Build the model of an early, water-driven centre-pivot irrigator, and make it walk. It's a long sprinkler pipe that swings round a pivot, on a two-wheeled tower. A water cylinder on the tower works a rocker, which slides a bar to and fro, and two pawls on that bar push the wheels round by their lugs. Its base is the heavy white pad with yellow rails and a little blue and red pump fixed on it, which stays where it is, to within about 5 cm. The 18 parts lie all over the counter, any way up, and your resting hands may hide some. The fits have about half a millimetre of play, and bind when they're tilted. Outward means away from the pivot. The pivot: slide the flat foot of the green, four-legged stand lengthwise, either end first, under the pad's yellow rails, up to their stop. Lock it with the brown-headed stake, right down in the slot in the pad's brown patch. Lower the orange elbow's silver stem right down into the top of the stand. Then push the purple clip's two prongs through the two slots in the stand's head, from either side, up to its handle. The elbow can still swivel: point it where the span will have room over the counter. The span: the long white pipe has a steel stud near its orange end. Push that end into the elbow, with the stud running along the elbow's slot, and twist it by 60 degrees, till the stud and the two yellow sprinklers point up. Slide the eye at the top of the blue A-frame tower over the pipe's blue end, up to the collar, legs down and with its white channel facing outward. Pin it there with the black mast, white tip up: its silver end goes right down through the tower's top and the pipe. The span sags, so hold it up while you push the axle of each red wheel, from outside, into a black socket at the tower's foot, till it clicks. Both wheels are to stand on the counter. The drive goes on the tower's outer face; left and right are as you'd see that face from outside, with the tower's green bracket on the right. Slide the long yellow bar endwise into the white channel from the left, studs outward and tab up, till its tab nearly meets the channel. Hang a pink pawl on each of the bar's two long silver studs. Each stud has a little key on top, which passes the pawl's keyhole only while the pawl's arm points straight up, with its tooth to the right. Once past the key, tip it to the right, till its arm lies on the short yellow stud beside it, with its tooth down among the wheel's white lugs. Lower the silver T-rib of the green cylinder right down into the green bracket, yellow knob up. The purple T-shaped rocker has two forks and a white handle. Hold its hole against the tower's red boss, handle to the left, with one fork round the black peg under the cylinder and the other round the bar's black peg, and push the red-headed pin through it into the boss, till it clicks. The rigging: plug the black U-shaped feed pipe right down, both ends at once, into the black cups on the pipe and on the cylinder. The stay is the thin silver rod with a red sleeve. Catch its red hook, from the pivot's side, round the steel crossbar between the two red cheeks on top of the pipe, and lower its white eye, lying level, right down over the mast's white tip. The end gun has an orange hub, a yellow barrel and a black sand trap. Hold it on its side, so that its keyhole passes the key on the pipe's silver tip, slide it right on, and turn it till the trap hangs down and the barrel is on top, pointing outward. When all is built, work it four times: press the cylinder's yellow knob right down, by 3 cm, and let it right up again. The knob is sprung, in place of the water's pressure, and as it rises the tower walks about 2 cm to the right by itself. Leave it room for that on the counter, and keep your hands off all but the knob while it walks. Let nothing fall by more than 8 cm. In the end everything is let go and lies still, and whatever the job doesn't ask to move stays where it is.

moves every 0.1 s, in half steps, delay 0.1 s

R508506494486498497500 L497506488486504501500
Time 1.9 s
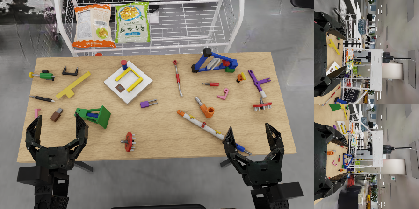C568 R563655305489501599599499511094e583634158 L433653312490498600600498510095e430644162

R517512489472498496500 L493512478470506500500
R517504487468496494500e566452496 L489502473468506502500e439456481
R517502487468496494500e572456504 L489500473470508504500e438460491
R515502487468494492500 L491504473468508506500
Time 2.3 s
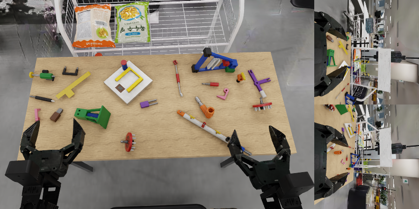C568 R567658303488521597599499512094e591628157 L431657307494520598600499506095e423639159

R517504487470496492500 L489502473468506504500
R519502487470496492500 L489498473470508504500
R521502489470496492500 L485498475470508504500e454498533
R522498493472496490500e553522561 L483498477470506504500e447506549
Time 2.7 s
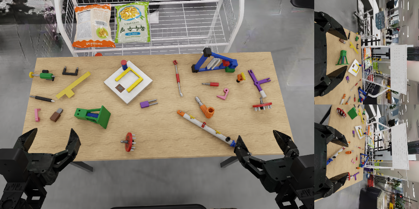C568 R570661299486546588599499516094e600626161 L431660301500545589600500500095e415636162

R522500493470498490500e562526580 L479498479472506506500
R526500493470498490500 L479500481472506506500
R532500498472496490500 L475504481470506506500
R534502498472498492500 L475504483470506506500
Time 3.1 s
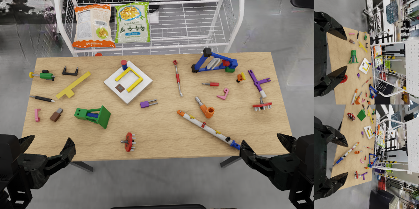C568 R572663295486566574598499519094e612630177 L430662294504565576600501493095e403636175

R532506496470498492500 L475508481470504504500e407418557
R528510494470498492500 L481512479470504502500e419410544
R524508497476500495500 L483512481474504503500
R516510495480500497500 L487510485480504503500
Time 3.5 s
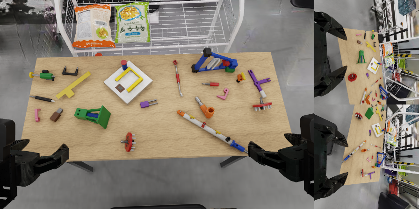C568 R577664293488581558598499522094e627620194 L427664290506580559599501488095e387623187

R510508495488500497500 L490506491488502503500
R508508494490500497500 L492504494490500501500
R508508492486500499500 L495506490486502499500
R512508495484500499500 L491508487484502501500
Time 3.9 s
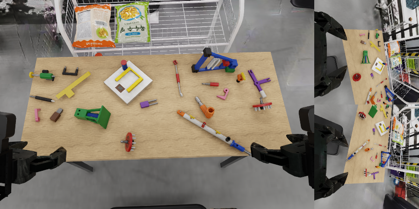C568 R579665292489586549597499522094e631612201 L426665287507586550599501486095e381615192

R512508495484500497500 L491508487484502503500
R510506497488500497500 L495506490488502501500
R504504498 L496504496
L496502500
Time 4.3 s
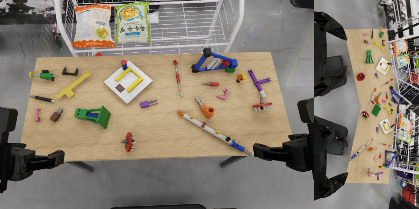C568 R581666291490590542597500523094e634606206 L425666285507590542599500484095e378608196

hold
hold
hold
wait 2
L501506512513496489460
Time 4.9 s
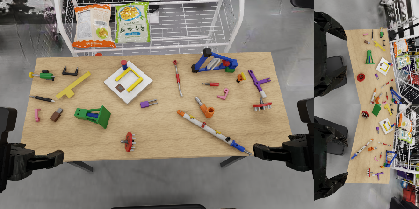C568 R581667291490591541597500523094e634606206 L424666285506591542599500485095e379610196

L503510524523492479460
L507508526527488475461
L506506528529488476476
L506506528530490474492e584580437
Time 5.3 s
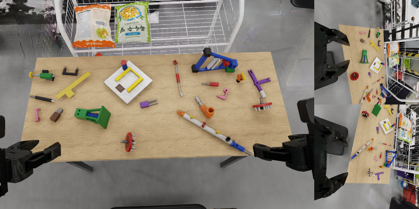C568 R581667291490591541597500523094e634606206 L424668289514583554599490489058e387624187

L506504530530490474500e580552436
L505506524527500483500
L507508522529512492500
L511510523530518496500
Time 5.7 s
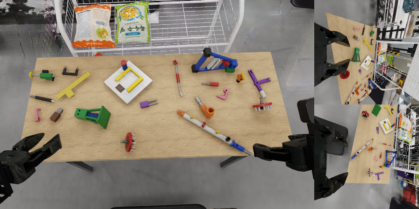C568 R581667291490591541597500523094e634606206 L424670297525564573596476487051e404637174

L513516519528522496500
L509520519528522496500
L503520520528520498500
L503522522520524503500
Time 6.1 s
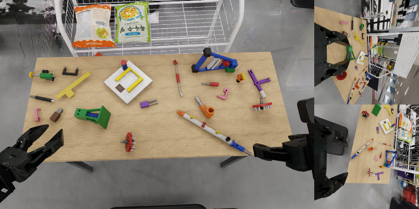C568 R581667291490591541597500523094e634606206 L426671302537547580593480469051e408635167

L501522524511530511500
L500514528509532515500
L501514526509532515500
L501516526509532517500
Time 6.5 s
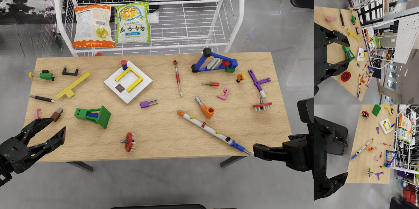C568 R581667291490591541597500523094e634606206 L427675307554541574583491444051e401634175

L498516528507532516500
L500514528507532516500
L498516528509532517500
L501518526507532516500
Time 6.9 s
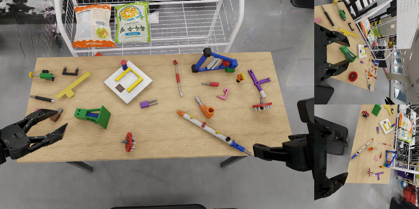C568 R581667291490591541597500523094e634606206 L427678312565544561566505425051e393632188

L501518526505532516500
L501514526499530518500
L500516528493528522500
L502514528493528524500
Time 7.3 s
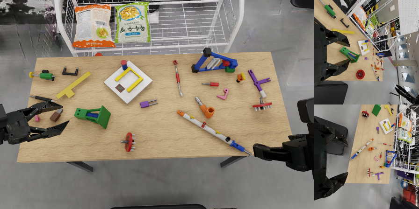C568 R581667291490591541597500523094e634606206 L428682316572553545546513412051e388630203

L502516528493528524500
L503516526493528524500
L505514526493528524500
L509518525493528522500
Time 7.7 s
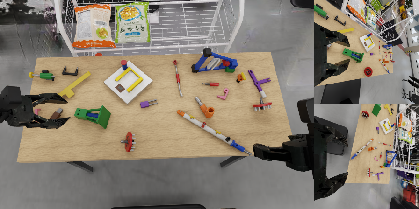C568 R581667291490591541597500523094e634606206 L428686320569567528526513404051e387629217

L511520523493528522500
L511522517491528524500
L515522513491528522500
L518524507493528522500
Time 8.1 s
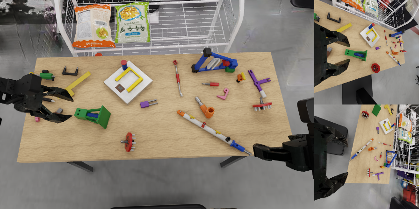C568 R581667291490591541597500523094e634606206 L429691324558581507500508400051e392629234

L514522501493526520500
L512512501495518512500
L510510503498510506500
L508512500500506504500
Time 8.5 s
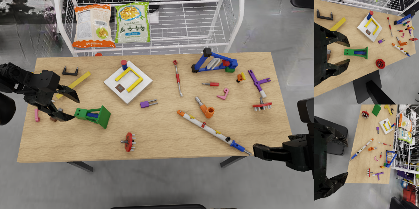C568 R581667291490591541597500523094e634606206 L431695324548587495485503401051e397629242

L510514499500506504500
L510514501498506504500e501490512
L512512501498506504500e501490514
L504512500500504506500
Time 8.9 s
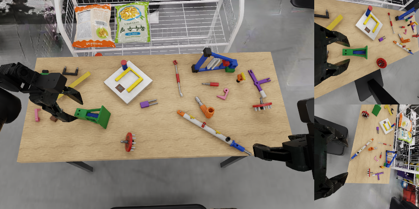C568 R581667291490591541597500523094e634606206 L433698324545589492480501402051e398628245

L504508500
L506502500
L506498500
L506498500
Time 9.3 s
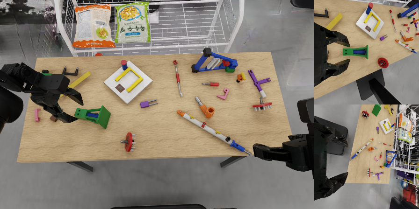C568 R581667291490591541597500523094e634606206 L433699324543590491479500402051e398628245

L504500502
hold
L512516503
L522534505502502498500
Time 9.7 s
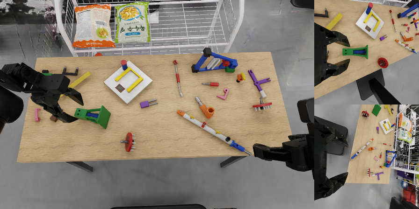C568 R581667291490591541597500523094e634606206 L433700324543590491479500402051e398628245

L524538499
L518532497
L514524497
L514522497
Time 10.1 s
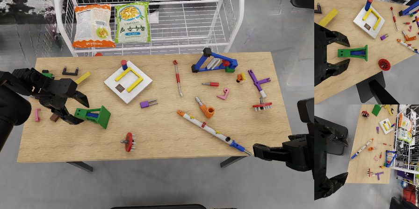C568 R581667291490591541597500523094e634606206 L437706324543590491479501402051e401630246

L508514498500500500460
L506504500500500498460
L504500502502500498460
L504500500502500500470
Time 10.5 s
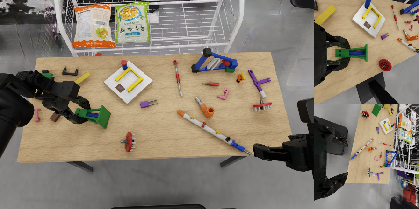C568 R581667291490591541597500523094e634606206 L437708324544590491479501402032e402631246

L504500500500500500469
L504500500500502500469
L504492500
L504482500
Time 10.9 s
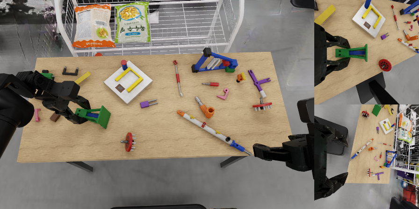C568 R581667291490591541597500523094e634606206 L438708323543590491479501402032e401631246

L504468502
L502458504
L504470504
L504488506
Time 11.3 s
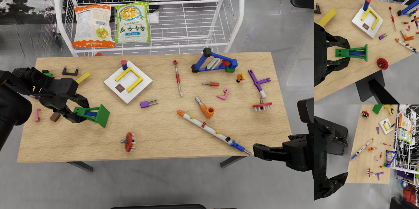C568 R581667291490591541597500523094e634606206 L438703323543590491479500402032e400630245

L504496502
L504496502
L504496502
L504496502
L504496502
L504498502
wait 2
L502482502510506503490
L500466502520514505490
L498464502526518507490
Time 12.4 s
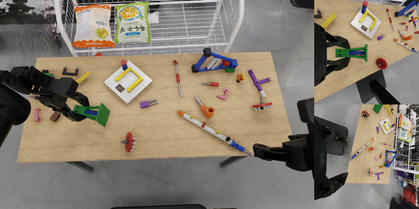C568 R581667291490591541597500523094e634606206 L438700324542591494475505403032e398629244

L502472500530522510490
L504474500530524510490
L504474502530522510490
L508476506532522510490
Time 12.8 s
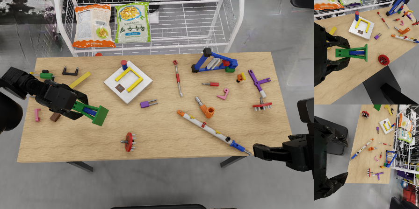C568 R581667291490591541597500523094e634606206 L438694325536593508460523411032e392626238

L512476507530524510490
L515478511530524510490
L515480515530522510490
L517484511530522508490
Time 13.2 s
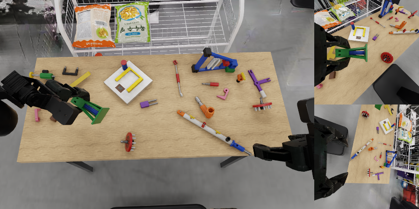C568 R581667291490591541597500523094e634606206 L440689327531592524444538426032e388623234

L517484513530522508490
L515486513530522510490
L517486515530522510490
L519488513528522510490
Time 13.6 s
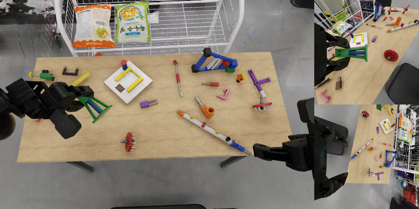C568 R581667291490591541597500523094e634606206 L443686331531587539431549447032e386621231

L519488513530522510490
L519488513530522510490
L519490511528524510490
L521492513528524510490
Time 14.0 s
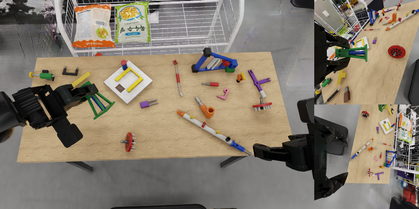C568 R581667291490591541597500523094e634606206 L447682335532578553420553471032e385620229

L519494513528522510490
L521494511528522510490
L519494511530522510490
L519492513530522510490
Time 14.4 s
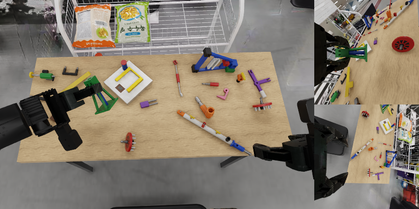C568 R581667291490591541597500523094e634606206 L451680339536568564413550496032e385620228

L519494513528522510490
L521494513528522510490
L521498513528520510490
L523500513528520508490
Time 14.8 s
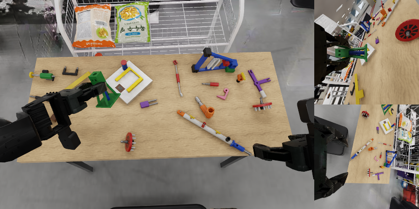C568 R581667291490591541597500523094e634606206 L455678343543555572411541521032e385620227

L521502515528522508490
L517508515528522510490
L517512515528520510490
L514522509528520508490
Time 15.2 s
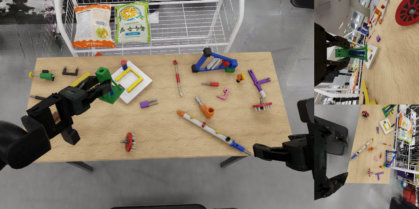C568 R581667291490591541597500523094e634606206 L459677346551544574414529541032e386623227

L508530504528520508490
L500538500528520510490
L498534500524518509490
L494526500514510507490
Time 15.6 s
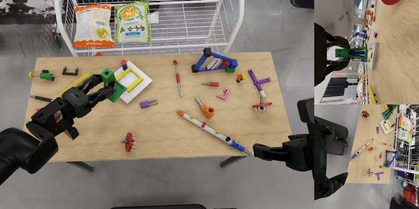C568 R581667291490591541597500523094e634606206 L462681348561529573422510561032e390629227

L496520500508506502490e514520497
L500518498506506502490e514520497
L498518500506504502490
L496514502506504502490
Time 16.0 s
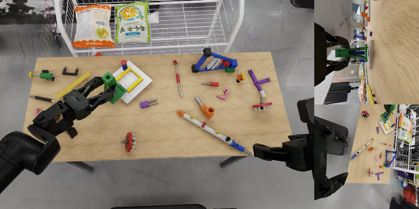C568 R581667291490591541597500523094e634606206 L462685348564526572425505566032e393633227

L498518500506504500490
L498516498
L498512498
L500506498
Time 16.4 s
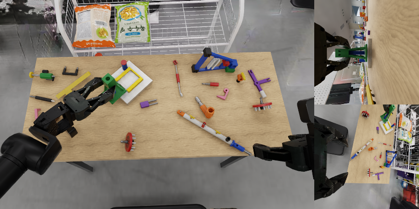C568 R581667291490591541597500523094e634606206 L461687348566523571426501568032e395635228

hold
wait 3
L500508498500500502490
L498512500498498504490
L496512500
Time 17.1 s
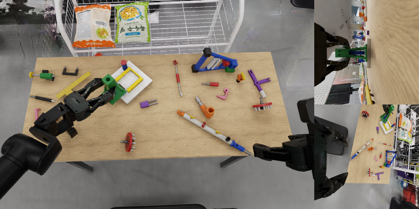C568 R581667291490591541597500523094e634606206 L461689348566524571426501567032e395636228

L498506500
hold
hold
hold
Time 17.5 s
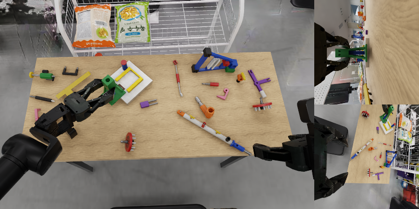C568 R581667291490591541597500523094e634606206 L460690348565525572426501567032e396636228

hold
L502500502
L504498504
L506498506
L506500506
L506500506
L504502506
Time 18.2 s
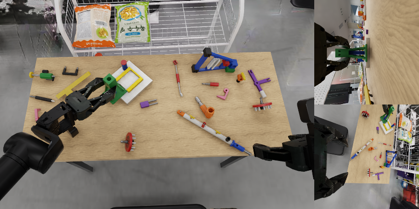C568 R581667291490591541597500523094e634606206 L462690349565525572426501567032e396636229

L504500506
L504500506
L506500506
L506498506
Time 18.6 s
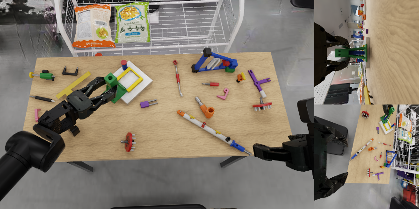C568 R581667291490591541597500523094e634606206 L462690350565525572426501567032e397637230

L508498508
L509500511
L509500511
L509500511
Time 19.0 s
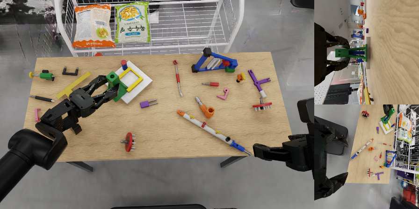C568 R581667291490591541597500523094e634606206 L464690352565525572426501567032e398637231

L506498508
L506498508
L508500508
L508500508
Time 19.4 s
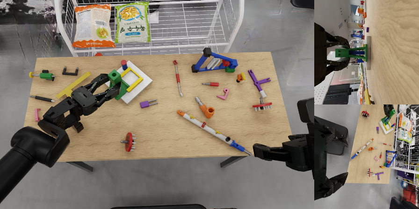C568 R581667291490591541597500523094e634606206 L466690354565525572426501567032e400638233

L507498510
L509498511
L508500508
L508500508
